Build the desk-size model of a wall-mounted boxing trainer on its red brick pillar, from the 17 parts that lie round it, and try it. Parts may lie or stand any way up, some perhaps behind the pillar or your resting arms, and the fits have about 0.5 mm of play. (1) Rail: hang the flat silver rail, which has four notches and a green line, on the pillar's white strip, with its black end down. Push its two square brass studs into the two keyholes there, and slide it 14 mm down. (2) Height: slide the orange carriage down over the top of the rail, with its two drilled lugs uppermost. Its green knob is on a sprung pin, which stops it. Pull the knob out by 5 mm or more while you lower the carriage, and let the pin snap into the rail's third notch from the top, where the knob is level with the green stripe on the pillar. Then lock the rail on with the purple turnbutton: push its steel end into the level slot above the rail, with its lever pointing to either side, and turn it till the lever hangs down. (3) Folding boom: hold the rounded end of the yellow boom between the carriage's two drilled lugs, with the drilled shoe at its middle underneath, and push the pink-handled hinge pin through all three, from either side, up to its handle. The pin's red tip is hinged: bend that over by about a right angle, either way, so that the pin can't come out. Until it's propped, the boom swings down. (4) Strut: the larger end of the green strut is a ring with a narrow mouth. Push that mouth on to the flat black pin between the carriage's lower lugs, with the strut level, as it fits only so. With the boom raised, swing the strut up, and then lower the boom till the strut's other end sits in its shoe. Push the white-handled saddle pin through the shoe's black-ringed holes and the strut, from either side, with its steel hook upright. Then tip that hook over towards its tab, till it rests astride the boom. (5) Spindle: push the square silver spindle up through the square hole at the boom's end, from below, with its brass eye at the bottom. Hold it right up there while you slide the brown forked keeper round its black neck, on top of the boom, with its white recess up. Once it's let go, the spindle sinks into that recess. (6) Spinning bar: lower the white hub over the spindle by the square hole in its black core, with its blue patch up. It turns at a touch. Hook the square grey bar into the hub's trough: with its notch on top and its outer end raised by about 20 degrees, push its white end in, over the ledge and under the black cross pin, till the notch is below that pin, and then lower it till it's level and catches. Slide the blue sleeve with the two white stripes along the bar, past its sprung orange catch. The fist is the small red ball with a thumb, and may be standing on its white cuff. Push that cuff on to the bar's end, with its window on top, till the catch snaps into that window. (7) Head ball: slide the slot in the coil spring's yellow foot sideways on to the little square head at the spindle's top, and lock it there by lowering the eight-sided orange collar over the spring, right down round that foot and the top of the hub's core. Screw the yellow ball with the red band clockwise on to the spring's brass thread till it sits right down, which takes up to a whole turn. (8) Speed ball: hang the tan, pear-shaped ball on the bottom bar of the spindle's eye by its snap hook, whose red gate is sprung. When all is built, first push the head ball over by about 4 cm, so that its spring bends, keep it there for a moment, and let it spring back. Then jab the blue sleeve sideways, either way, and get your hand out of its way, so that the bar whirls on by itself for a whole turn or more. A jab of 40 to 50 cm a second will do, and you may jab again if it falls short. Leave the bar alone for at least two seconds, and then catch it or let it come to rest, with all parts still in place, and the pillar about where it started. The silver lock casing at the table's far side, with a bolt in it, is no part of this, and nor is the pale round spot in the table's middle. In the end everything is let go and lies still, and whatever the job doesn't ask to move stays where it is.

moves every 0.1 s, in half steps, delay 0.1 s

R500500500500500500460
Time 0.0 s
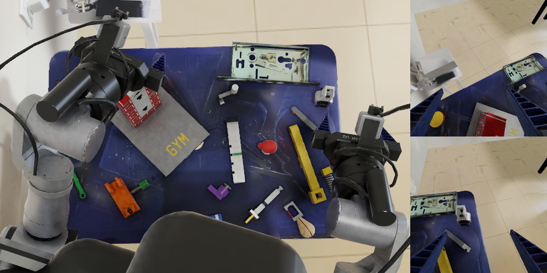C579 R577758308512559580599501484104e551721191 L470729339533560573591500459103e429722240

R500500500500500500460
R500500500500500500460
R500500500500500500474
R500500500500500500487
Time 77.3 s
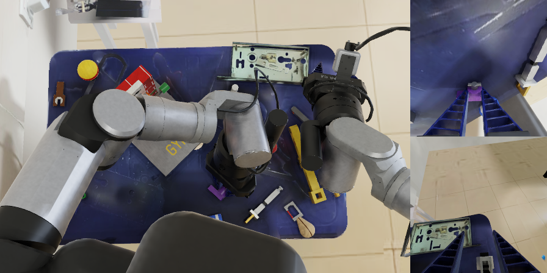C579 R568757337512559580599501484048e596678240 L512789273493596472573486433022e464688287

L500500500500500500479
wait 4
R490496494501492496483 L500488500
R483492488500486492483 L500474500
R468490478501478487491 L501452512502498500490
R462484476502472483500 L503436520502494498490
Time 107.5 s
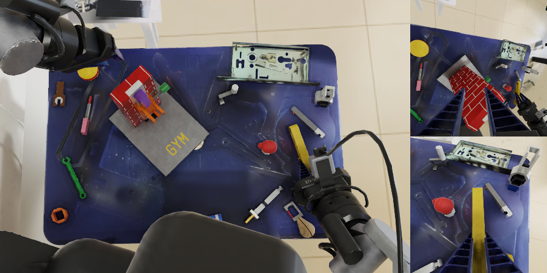C579 R555780290475567570594500533018e599695195 L458734332539590520589458516034e385651276

R403432499488480491490
R395432497488478491490
R395430499488476491490
R395432497486476491490
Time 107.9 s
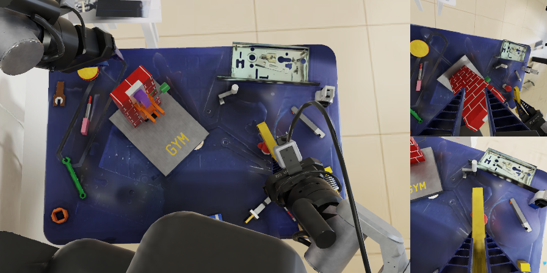C579 R536767289472576559589497546018e601691209 L458734332539590520589458516034e385651276

R396432501488476492490
R398432501488476492490
R402434500488478492490
R402432500488476494490
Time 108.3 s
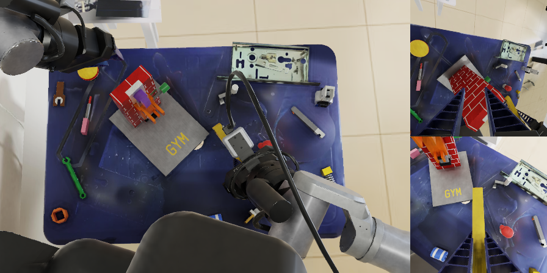C579 R515755288468584544580498560018e593692230 L458734332539590520589458516034e385651276

R402432502488478494490
R436458515495488495490
R468484520
R487500513500498498490
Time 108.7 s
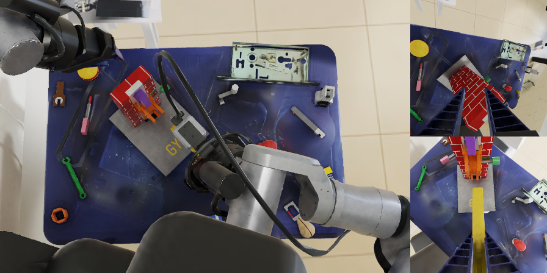C579 R498744288466588534572500570018e580691247 L458734332539590520589458516034e385651276

R486498509
R488498509
R487498507498498500490
R487500507
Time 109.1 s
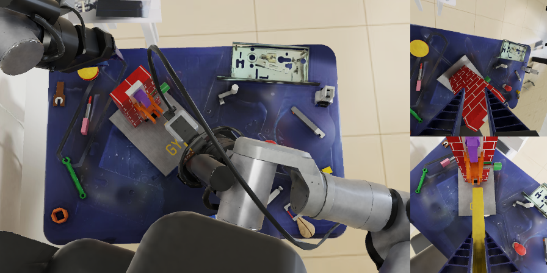C579 R495744290466588533571500571018e577691250 L458734332539590520589458516034e385651276

R488498509
R492496508
R497498505
R499498504
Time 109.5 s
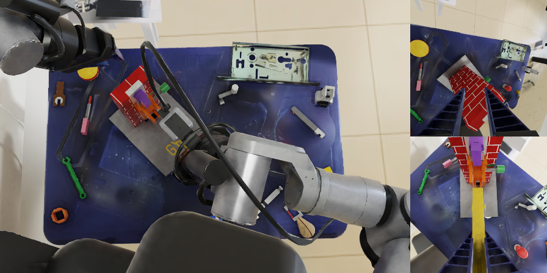C579 R493744291466588532570501571018e575691251 L458734332539590520589458516034e385651276

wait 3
R499498504
R497498505502500500490
R493500506
R492504508
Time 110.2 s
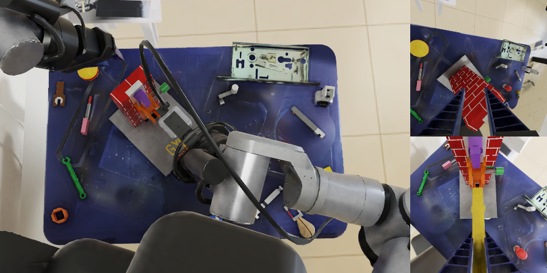C579 R493744292466588533570500571018e574691251 L458734332539590520589458516034e385651276

R493506506
R495504503
R497504503
R497502503
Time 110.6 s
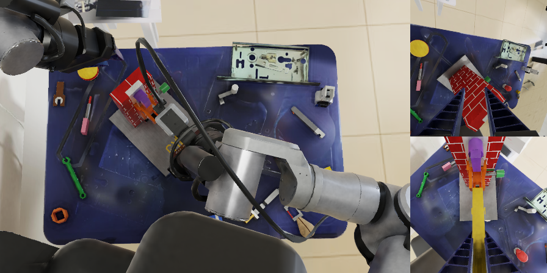C579 R491745293466588533571500571018e573691252 L458734332539590520589458516034e385651276

R497502503
R493504506
R492506508
R491506506
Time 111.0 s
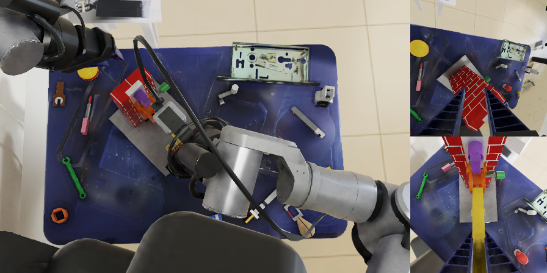C579 R490745294466588533571500571018e572691253 L458734332539590520589458516034e385651276

R491506506
R492506508
R494504508
R492504508
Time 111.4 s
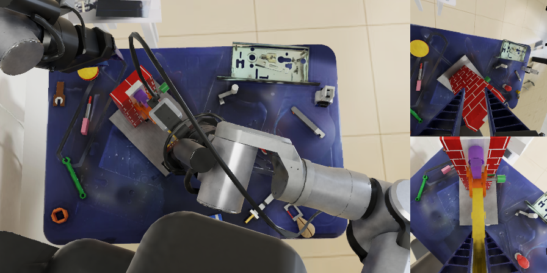C579 R489746295466588533570500571018e570691253 L458734332539590520589458516034e385651276

R490506509
R494506508
R494506508
R492506508
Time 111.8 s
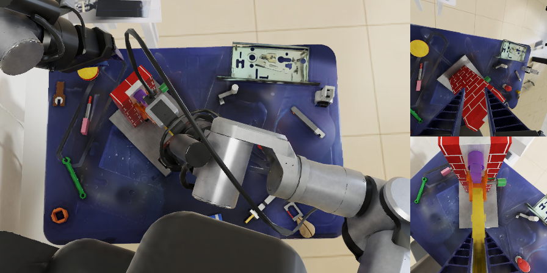C579 R487747297466588533570500571018e568691254 L458734332539590520589458516034e385651276

R493504506
R495502503
R497502503
hold
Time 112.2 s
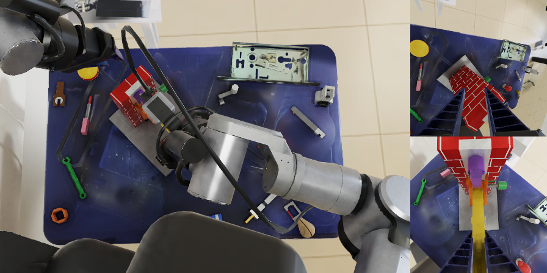C579 R486747298466588533571500571018e567691255 L458734332539590520589458516034e385651276

hold
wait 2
L486510503502500508494
L473520506505498513494
L462532503509496523500
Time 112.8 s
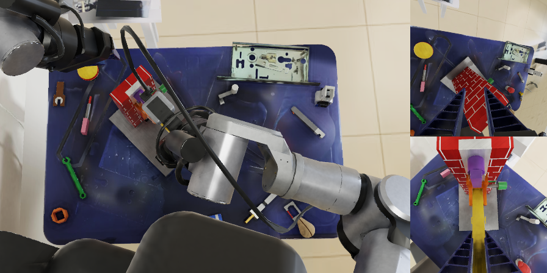C579 R485747299466588533570500571018e566691255 L455735332535591522591461516031e385651276

L449540501511496532500
L451538491512498534500
L456534486513500532500
L461528474515504531500
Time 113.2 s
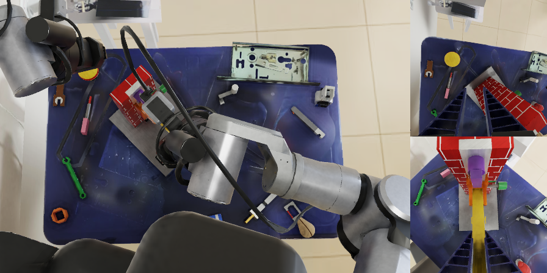C579 R485747299466588533570500571018e566691255 L444743333513594532597481516029e386652277

L463526465515504531500
L470528451517508529500
L473526445520510526500
L479530433521514520500
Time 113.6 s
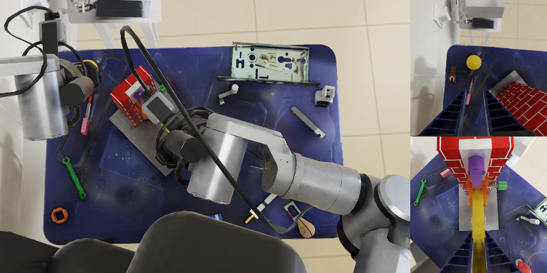C579 R485747299466588533570500571018e566691255 L436748327492588547599502512029e386656277

L482532430520518516500
L487526443510512510500
L493534450511510502500e485538471
L492544455520516497500e478548458
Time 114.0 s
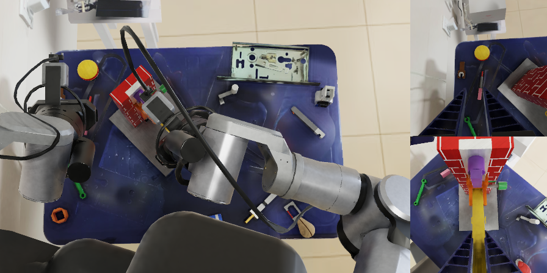C579 R485747299466588533570500571018e566691255 L432752317490579560599510503029e384663273

L487552442512512499500
L489556451510510498500
L493562463513512493500
L489566460511512493500
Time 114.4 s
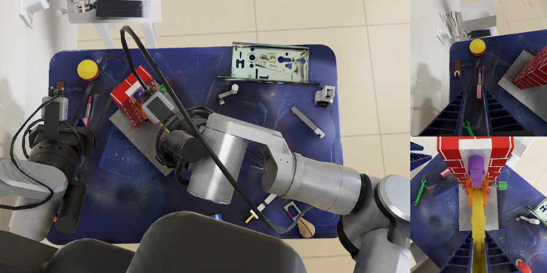C579 R485747299466588533570500571018e566691255 L432762309499570571600507494029e380671266

L489544472507508496500
L492538481505506497500
L497536488505506497500
L494538485503504497500
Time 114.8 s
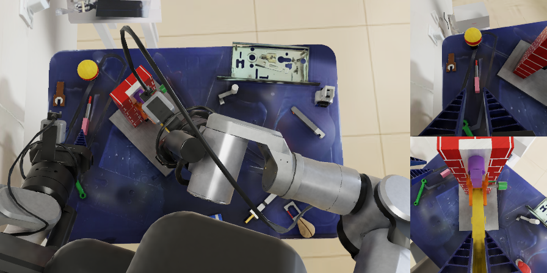C579 R485747299466588533570500571018e566691255 L431771305507565576599503488029e380677260

L498528490505504497500
L496524491
L498520490502502498500
L501514494
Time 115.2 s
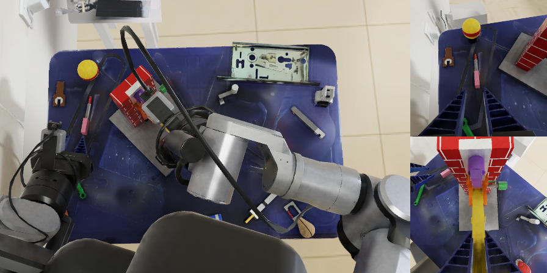C579 R485747299466588533570500571018e566691255 L430776303510562577599502486029e380681258

L498514492502502500500
L501512496e499510486
L498514492502502498500
L500512498
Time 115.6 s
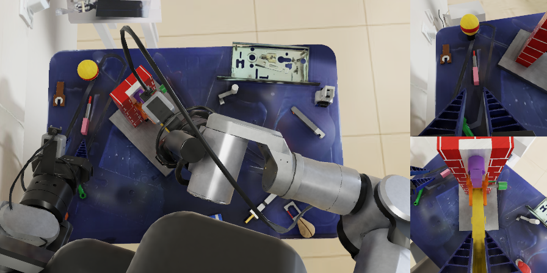C579 R485747299466588533570500571018e566691255 L430779302512561578599501484029e380683256

L497510497
hold
hold
hold
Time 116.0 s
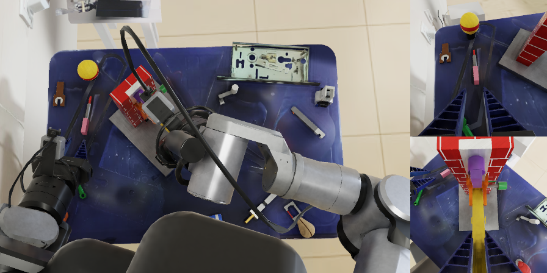C579 R485747299466588533570500571018e566691255 L430780302512560579599500484029e381685255

hold
L504510509500498498500
L507518521498494498500
L509520531500494500500
L509516531500496500500
L504516526
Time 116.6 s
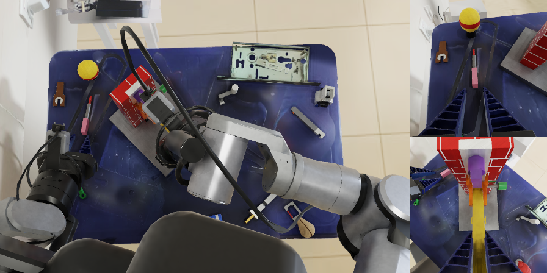C579 R485747299466588533570500571018e566691255 L431784305510562578599499488029e383687256

L505510523502496500500
L503506514
L503504512
L501504512
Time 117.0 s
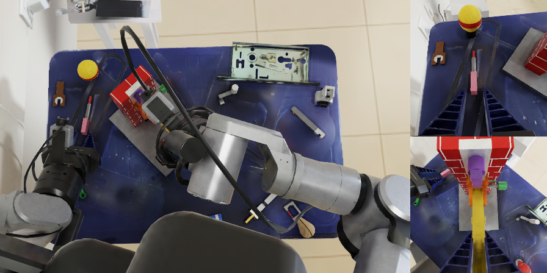C579 R485747299466588533570500571018e566691255 L432787308509562578599499489029e385690257

L501504514
L501506514
L503506514
L503506512
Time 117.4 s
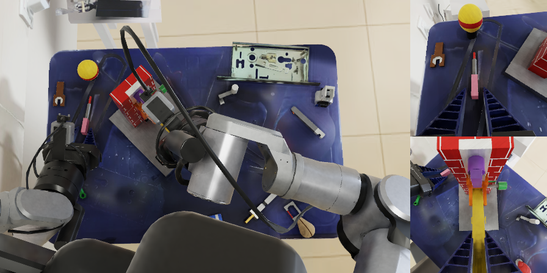C579 R485747299466588533570500571018e566691255 L432788310509562578599500490029e385690258

L500502510
L501498506
L501498504
L501498504
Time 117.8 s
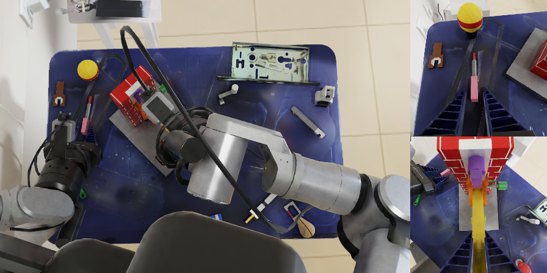C579 R485747299466588533570500571018e566691255 L432789311509562578599499490029e386691258

L501498504
L501498504
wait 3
L500500500500500500471
L500500500500500500471
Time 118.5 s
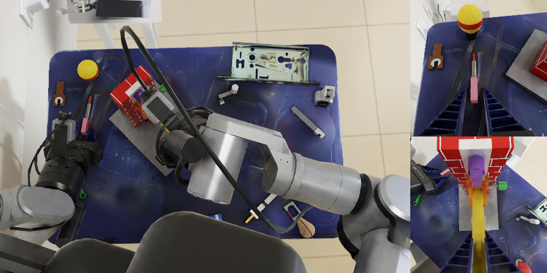C579 R485747299466588533570500571018e566691255 L432789311509562578599499490022e386691258

L500500500500500500486
L500500500500500500491
L500500500500500500491
L500500500500500500491
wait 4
L500484500
L500470500
